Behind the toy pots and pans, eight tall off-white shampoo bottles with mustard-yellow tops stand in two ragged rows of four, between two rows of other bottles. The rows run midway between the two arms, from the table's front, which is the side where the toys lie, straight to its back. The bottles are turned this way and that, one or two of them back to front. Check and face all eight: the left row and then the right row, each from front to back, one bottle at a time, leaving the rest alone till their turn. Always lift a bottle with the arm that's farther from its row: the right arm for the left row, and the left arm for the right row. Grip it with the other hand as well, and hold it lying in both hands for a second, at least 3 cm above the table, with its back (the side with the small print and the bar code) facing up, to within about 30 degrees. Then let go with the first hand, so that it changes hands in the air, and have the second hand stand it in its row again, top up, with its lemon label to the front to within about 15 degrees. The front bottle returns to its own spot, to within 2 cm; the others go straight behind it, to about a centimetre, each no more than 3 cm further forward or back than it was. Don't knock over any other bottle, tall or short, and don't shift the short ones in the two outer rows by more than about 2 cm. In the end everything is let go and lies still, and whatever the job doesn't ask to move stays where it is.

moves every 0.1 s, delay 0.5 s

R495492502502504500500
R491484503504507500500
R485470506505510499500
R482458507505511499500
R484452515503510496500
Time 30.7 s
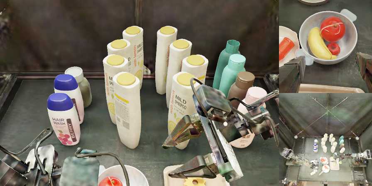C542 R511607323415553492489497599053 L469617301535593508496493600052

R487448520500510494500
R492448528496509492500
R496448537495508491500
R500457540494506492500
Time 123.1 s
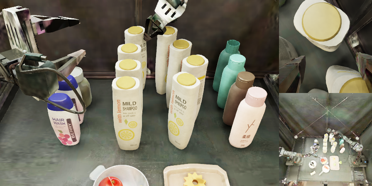C542 R505594416448582525544501590052 L473563362574511566497402519051

R486493500
R488494499
R491492498
R493492497
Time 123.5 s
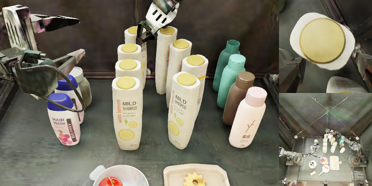C542 R500597418447581525543501590052 L473563363574511566497402520051

R494492497
R495493497
R496494497
R497495498501499501460
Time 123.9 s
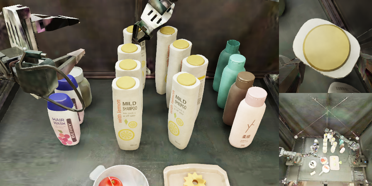C542 R498598419447581525543500590052 L473563363574511566497402520051

R499496500500500501460
R500497500500500501460
R500497500500500501460
R499497499500500501460
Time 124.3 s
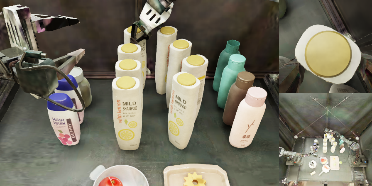C542 R497597418447581525543500590052 L473563363574511566497402520051

R500497500
R500497501
R500497500
R500498500
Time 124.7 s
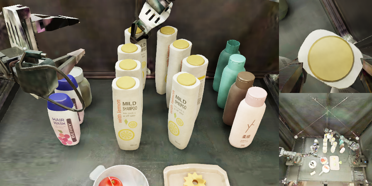C542 R497597418446581525543500590047 L473563363574511566497402520051

R500496500501505500490
R501494500501509500490
R500493499501515500490
R499493498501518500490
R499493498502520500490
R499494497502520500490
R499492498502520500490
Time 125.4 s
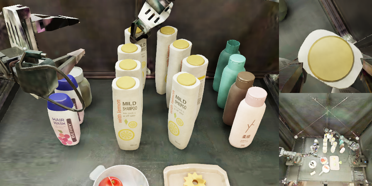C542 R497597419448581528548501588046 L473563363574511566497402520051

R500493499502520500490
R500493501503521499490
R500495502503521499490
R500500502502521498490
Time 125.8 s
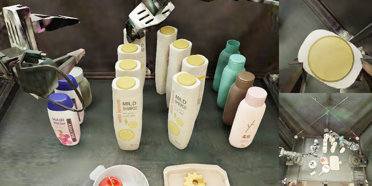C542 R496597418456581539569502573046 L473563363574511566497402520051

R501503503502521498490
R501504503502521497490
R502503503502521498490
R502504503502518497490
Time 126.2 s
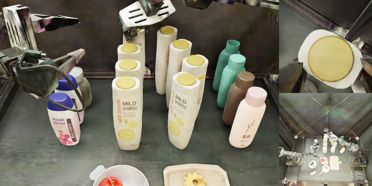C542 R496594417468580550586503551046 L473563363574511566497402520051

R502503503502515498490
R502501504502509498490
R502500503502504498490
R502500504502501498490
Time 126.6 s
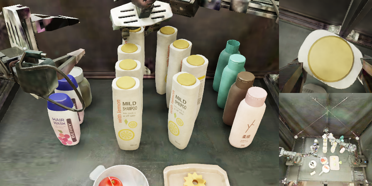C542 R496595417482581556596502527046 L472563363574511566497402520051

R501500503
R501500503
R502500503
R501500502
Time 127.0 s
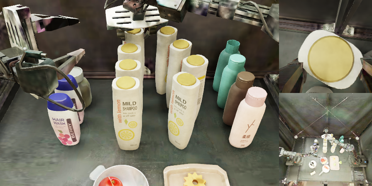C542 R496596417490581558599502514046 L472563363574511566497402520051

hold
hold
hold
hold
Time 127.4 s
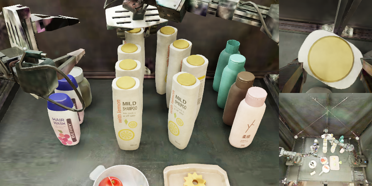C542 R496596418491581558599501514046 L472563363574511566497402520051

hold
R500501500500500500514 L510501509
R500501500500500500507 L518501516
R500500500500500500506 L518501517
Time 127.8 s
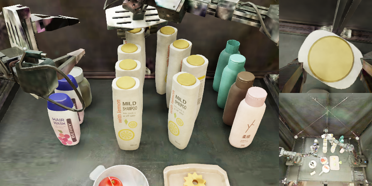C542 R496596418491580559599500514046 L472563363574511566497402520051

R500502499 L516499515
R500502499 L516498512499501500500
R500503499 L514498511
L511498509
L509498508
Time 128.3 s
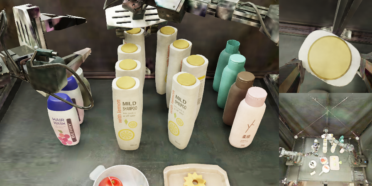C542 R496595418491580560599500514052 L476564367573512567498402520051

L509498506
L506498505
R499501499500495500500 L504497503
R499501499500490500500 L502496501
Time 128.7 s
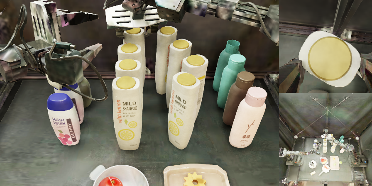C542 R496595418491580560599500514052 L481565371574513566499402520051

R500500499500484499500 L502497500
R501495500501480500500 L501496500
R503494502501479501500 L501497500
R503494503501478502500 L500497500
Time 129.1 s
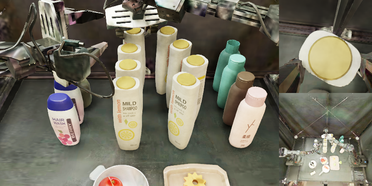C542 R496596418490580559599501515052 L483565373574513566500402520051

R504495502500478502500
R504495502500479502500
R505496502500479502500
R505496502500479501500
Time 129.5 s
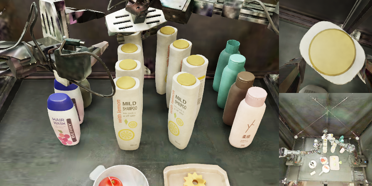C542 R494597416478580555592499539052 L483564373574513566499402520051

R506497501500479501500
R506498501500479501500
R506498501499479502500
R505498501499479502500
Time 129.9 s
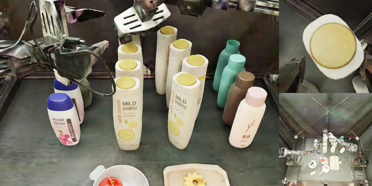C542 R493597416462580547577499563052 L483564373574513566499402521051

R505499501498483502500
R504499501498486501500
R503498502498493502500
R502500503499498501500
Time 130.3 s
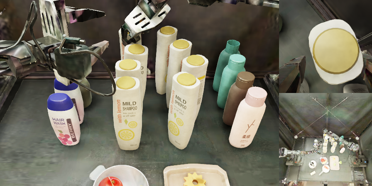C542 R494597416451580535556498583052 L483564373574513566499402521051

R501501503
R501501503
R501501503
R501501503
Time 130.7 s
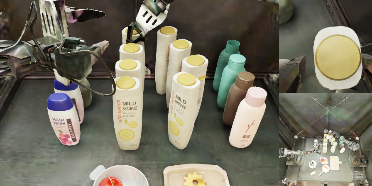C542 R495596416445580525540499592052 L483564373574513566499402521051

R501502503
R502501503
R501500502
hold
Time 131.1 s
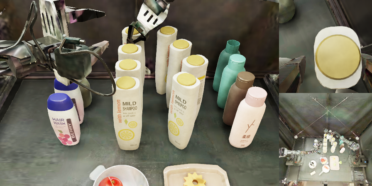C542 R495596416444579524539500592052 L483564373574513566499402521051

hold
R500501500500500500460
R500500500500499500460
R500500500500499500462
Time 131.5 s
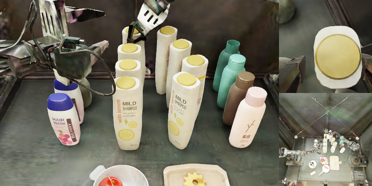C542 R495596416444579524539500592052 L483564373574513566499402521051

R499500500500500500463
R500501500500500500463
R500500500500500500463
hold
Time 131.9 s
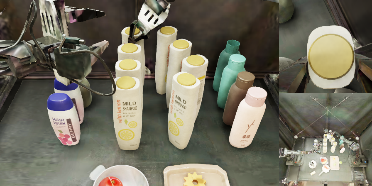C542 R495596416444579524539500592038 L483564373574513566498402521051

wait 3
R500496500
R500491500
R500479500
R499467500
R501449493503500502490
R503437485505499502490
R504424479513497503490
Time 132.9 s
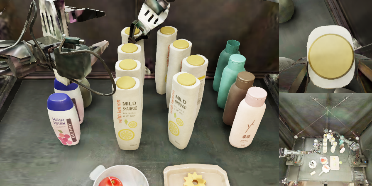C542 R495596416444580523538500592038 L483564373574513566498402521051

R503412476520495504490
R500432480517495505490
R500439475517495504490
R503440472520495503490
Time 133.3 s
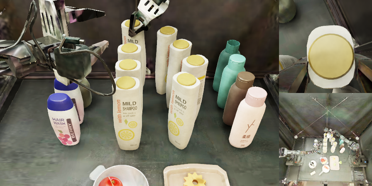C542 R496588416447581523539500592038 L483564373574513566498402521051

R504440465524494503490
R502444459525492503490
R500458457524492502490
R500468457524493502490
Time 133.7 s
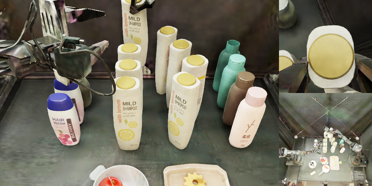C542 R496568410444575534534484593038 L483564373574513566498402521051

R500480460525494501490
R501488461525494501490
R500498464525493500490
R500504467525493500490
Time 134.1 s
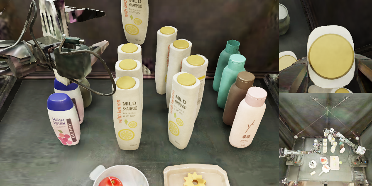C542 R497554401440565547528462588038 L483564373574513566498402521051

R501510472525493499490
R501512476525492498490
R501506483518493499490
R501504486517493498490
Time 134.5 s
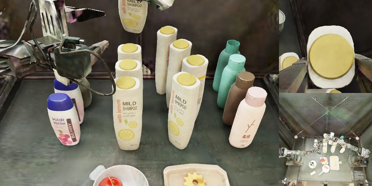C542 R496551386437550560521437575038 L483564373574513566498402521051

R502505488517493498490
R502505489516493498490
R500504488516493498490
R500502490515493498490
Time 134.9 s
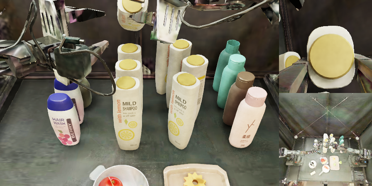C542 R496558379433536565515420559038 L483564373574513566498402521051

R500501491514494498490
R500500491513494499490
R499500492514494499490
R498500492517493498490
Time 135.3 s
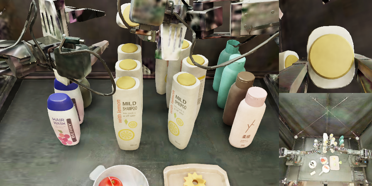C542 R496561376430527566510412546038 L483564373574513566498402521051

R499499493515493498490
R500499495510496498490
R501498496505498499490
R501497498503499500490
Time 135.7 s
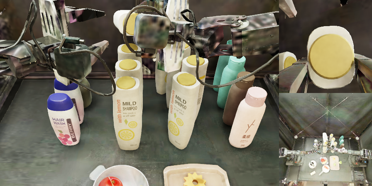C542 R496564375427520565506407536038 L483564373574513566498402521051

R501496498
R502497499
R502497499
R502496499
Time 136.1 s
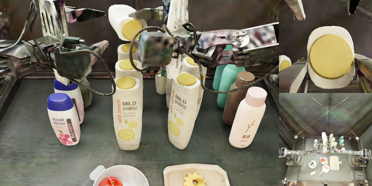C542 R495565373423514562501403524038 L483564373574513566498402521051

R501496499
R501497499
R501497500
hold
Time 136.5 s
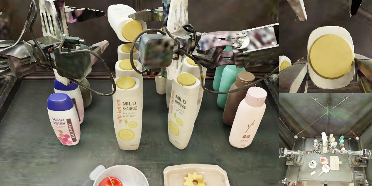C542 R495565373422514561501403523038 L483564373574513566498402521051

hold
hold
hold
L510501506500501499500
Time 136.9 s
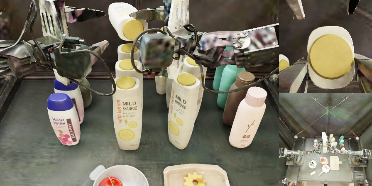C542 R495564373422513562501402522038 L483564373574513566498402521051

L518502511500501498500
L515504511
L514504511499501499500
L515504509
L514505511499501499500
L510505507
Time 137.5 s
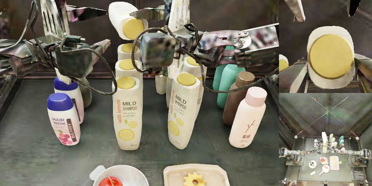C542 R495564373422513562502402522038 L486564374575511565497402521051

L508504506
L508503505
L508504507
L507504506
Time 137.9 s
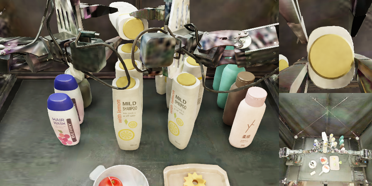C542 R495564373422513562502402522038 L491564377576511564495402522051

L507504506
L507504506
L504503506
L502503504
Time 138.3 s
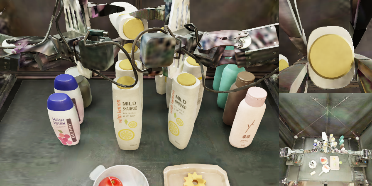C542 R495564373422513562502402522038 L494564378577510564495402521051

L501503503
L500504502
L500503502
L500503502
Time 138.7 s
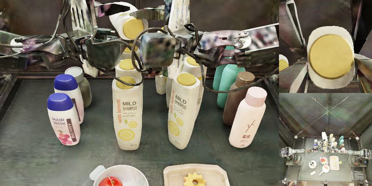C542 R495564373422513562502402522038 L496564380577510564495402521051

L499502502
L499501502500499500460
L499501501500499500460
L500501500500500500461
L500501501500500500461
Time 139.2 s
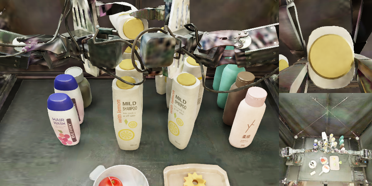C542 R495564373422513562502402522038 L496565380576510564495402522051

L499500501500500500461
hold
hold
hold
